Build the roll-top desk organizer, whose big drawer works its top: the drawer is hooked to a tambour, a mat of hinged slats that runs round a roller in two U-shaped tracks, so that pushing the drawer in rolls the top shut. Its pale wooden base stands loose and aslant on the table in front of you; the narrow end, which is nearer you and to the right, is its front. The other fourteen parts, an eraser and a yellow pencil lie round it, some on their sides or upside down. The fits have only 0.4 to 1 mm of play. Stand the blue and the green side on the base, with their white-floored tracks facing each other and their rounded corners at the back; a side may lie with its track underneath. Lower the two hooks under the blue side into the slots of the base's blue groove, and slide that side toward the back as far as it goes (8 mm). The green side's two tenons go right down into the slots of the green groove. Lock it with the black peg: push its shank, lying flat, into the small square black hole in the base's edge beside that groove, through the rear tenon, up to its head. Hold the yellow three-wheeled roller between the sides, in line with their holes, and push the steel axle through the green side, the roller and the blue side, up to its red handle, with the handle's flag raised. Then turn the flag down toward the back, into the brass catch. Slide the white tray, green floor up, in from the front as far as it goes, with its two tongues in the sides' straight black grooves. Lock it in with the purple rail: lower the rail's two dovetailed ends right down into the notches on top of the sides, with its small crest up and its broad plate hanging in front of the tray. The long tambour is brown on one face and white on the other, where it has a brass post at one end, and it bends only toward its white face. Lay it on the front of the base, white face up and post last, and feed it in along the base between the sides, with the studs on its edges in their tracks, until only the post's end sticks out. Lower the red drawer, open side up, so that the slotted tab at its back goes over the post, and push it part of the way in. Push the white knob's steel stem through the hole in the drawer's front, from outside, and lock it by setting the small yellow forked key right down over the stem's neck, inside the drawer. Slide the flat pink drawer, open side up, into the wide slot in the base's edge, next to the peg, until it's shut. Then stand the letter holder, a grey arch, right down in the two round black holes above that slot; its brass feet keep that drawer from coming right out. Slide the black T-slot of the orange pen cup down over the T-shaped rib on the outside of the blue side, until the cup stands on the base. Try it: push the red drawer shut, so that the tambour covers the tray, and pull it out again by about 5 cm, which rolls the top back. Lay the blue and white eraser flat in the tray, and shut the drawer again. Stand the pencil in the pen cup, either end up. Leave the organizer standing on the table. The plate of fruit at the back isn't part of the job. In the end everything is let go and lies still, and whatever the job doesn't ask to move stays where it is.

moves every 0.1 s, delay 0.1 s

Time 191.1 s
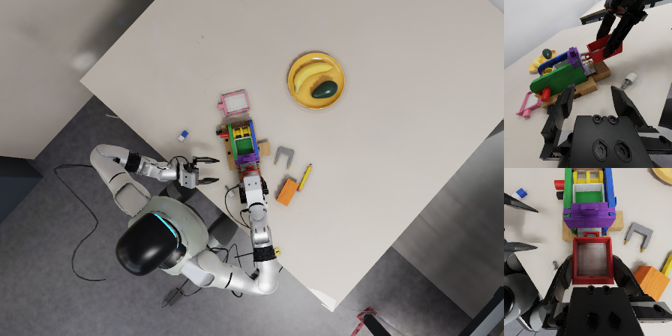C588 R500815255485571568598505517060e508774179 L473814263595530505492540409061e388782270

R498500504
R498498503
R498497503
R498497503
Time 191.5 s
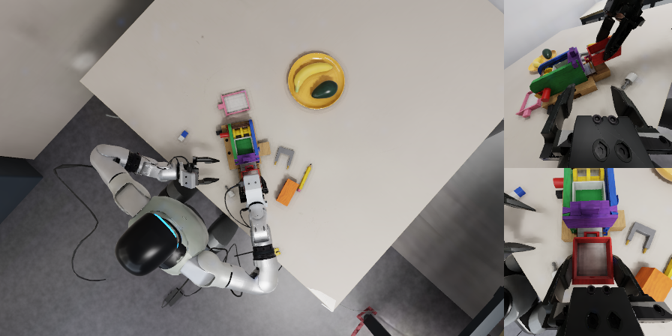C588 R500815256485571568598505517060e508775180 L473814263595530505492540409061e388782270

R498497503
R498497502
R498497502
R499498502
R499498501
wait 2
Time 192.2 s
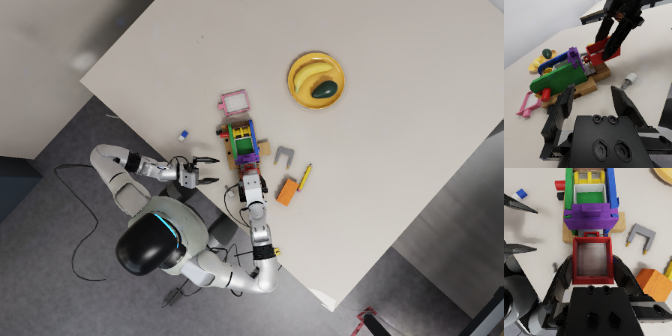C588 R500815256484571569598505518060e508775180 L473814263595530505492540409061e388782270

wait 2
R500502498499499500490
R500505497
R501507496498499499490
R501507496
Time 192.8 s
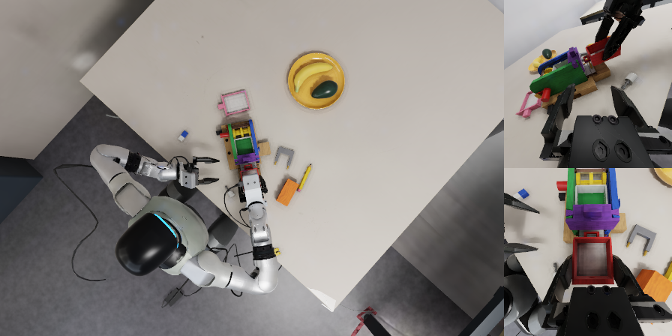C588 R499815256483570569598505519060e508775180 L473814263595530505492540409061e388782270

R502506496
R502504497
R502504498
R501504498
